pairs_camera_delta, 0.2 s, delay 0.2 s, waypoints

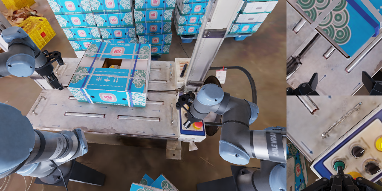R 242 145 756, 4 49 87, 70 -63 33, 0. L -467 -62 790, 4 53 85, 63 65 -44, 88. Camera 789, -3 -57 -82

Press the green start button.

R: position x=-2 y=-17 z=-29 rotation rx=+0.2 ry=+0.2 rz=+0.0 grip=+42 | L: position x=-7 y=-8 z=-22 rotation rx=+0.3 ry=+0.0 rz=+0.0 grip=+1
